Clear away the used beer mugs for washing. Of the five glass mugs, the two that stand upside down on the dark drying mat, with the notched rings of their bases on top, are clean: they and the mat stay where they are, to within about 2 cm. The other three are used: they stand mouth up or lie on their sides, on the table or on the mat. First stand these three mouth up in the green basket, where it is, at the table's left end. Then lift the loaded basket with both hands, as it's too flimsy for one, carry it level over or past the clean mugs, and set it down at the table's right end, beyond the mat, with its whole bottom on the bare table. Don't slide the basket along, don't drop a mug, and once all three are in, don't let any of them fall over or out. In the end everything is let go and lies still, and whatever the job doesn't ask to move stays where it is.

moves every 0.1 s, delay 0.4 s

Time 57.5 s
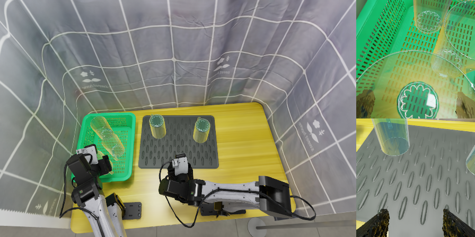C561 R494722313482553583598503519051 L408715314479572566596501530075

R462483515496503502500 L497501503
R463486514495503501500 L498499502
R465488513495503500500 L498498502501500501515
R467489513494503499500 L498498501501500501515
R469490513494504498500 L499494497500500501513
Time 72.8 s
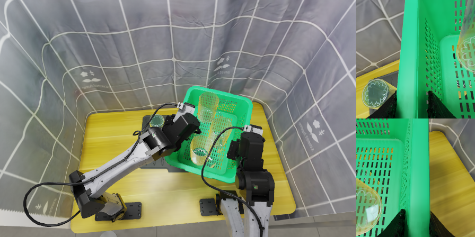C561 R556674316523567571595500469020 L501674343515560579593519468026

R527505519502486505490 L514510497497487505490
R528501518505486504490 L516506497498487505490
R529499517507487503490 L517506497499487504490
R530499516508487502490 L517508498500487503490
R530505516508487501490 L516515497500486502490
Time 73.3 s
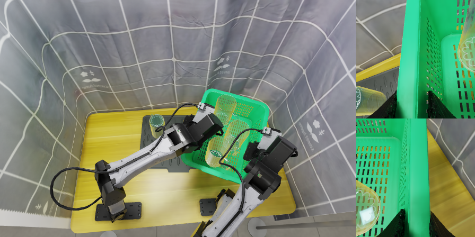C561 R572677314526571565593500463020 L517677343515563576591520465026

R529507517509487500490 L516518498501486501490
R528513519510487499490 L514524499501485500490
R527519521511487500490 L512530500502484501490
R523527521511486501490 L508536500502484501490
R521530522512486500490 L506540500502483501490
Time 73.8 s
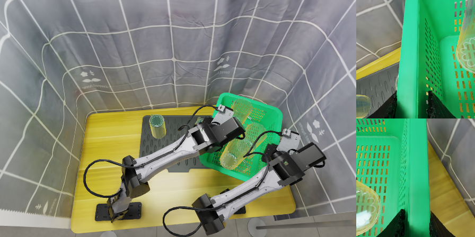C561 R587682312523575562593503462020 L533681342514565574590523462026

R518531522512486500490 L503541501503484501490
R519531523513487499490 L504542502503484500490
R520530523513487498490 L505544503504484499490
R520531523513488498490 L506546502504484498490
R521532522513488498490 L507548502504484498490
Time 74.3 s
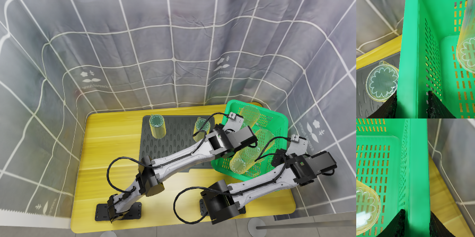C561 R598694311520577561594504465020 L543692340512567574590524464026

R520533522514488498490 L506548502504484499490
R518535521514489499490 L505548502504485499490
R516534522514489500490 L503546502504485500490
R510530522515489500490 L497541503505485500490
R506527522515490500490 L493537504505485501490
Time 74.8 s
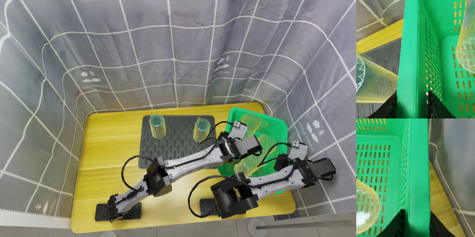C561 R607709312517577561595503469020 L551707339509567574592523467026

R499521521515491501490 L487530504505486501490
R496516521515491501490 L484526504505486501490
R494512520515491501490 L483522504505486501490
R493511520515491501490 L482520504505487501490
R492511519514492502490 L481520504504487502490
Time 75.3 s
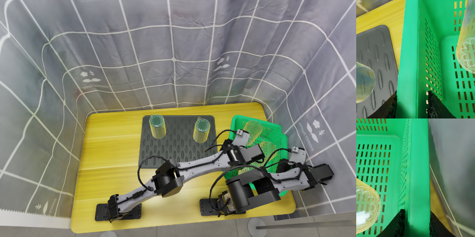C561 R614724312516578561596503472020 L557723338508568573593522469026

R491511518513492502490 L480520503503487502490
R488510516512492504490 L478517502502488504490
R488509515512492504490 L478516501502488504490
R488509515511492504490 L478516501501488504490
R488509515511492504490 L477516501501488504490
